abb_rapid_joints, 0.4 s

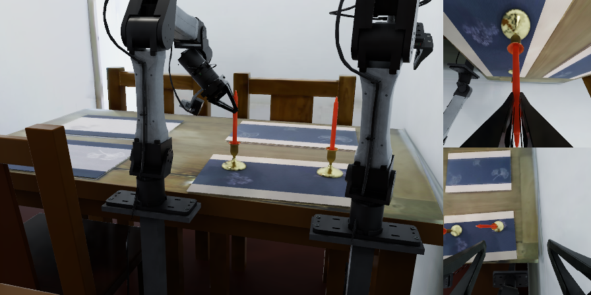R joints -14 77 99 -83 -7 -11, 278 -276 310, 50 0 -87, 0 -100 -1, 98. L joints -1 90 74 -67 42 -102, 295 115 173, 9 -66 -74, 99 15 -2, 11. Camera -792 -149 409, 92 25 -30, 26 -96 1
T_ROB_R: MoveAbsJ [-13.7,76.6,98.7,-82.9,-7.0,-11.5], vmax, fine, tool0;
T_ROB_R: g_MoveTo 98.2;
T_ROB_L: MoveAbsJ [-0.7,89.9,74.5,-67.3,41.6,-102.2], vmax, fine, tool0;
T_ROB_L: g_MoveTo 10.6;

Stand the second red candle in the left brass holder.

T_ROB_L: MoveAbsJ [-0.7,89.3,74.3,-66.5,41.4,-102.2], vmax, fine, tool0;
T_ROB_L: g_MoveTo 0.0;
